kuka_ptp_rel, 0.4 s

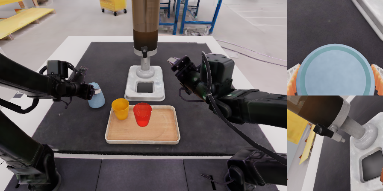R joints 35 59 24 24 10 56, 320 -125 241, 92 35 -19, 6 -60 -80, 90. L joints 3 88 33 16 24 16, 379 231 97, 71 -39 -59, -46 -89 4, 64. Camera -138 -6 545, 72 0 -69, 0 -100 0

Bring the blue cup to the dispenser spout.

R: PTP_REL {A1 7.08, A2 6.58, A3 -0.35, A4 10.00, A5 7.71, A6 6.40}
R: GRIP(89.8)
L: PTP_REL {A1 -2.55, A2 -2.16, A3 2.31, A4 -0.37, A5 4.18, A6 -17.17}
L: GRIP(53.9)
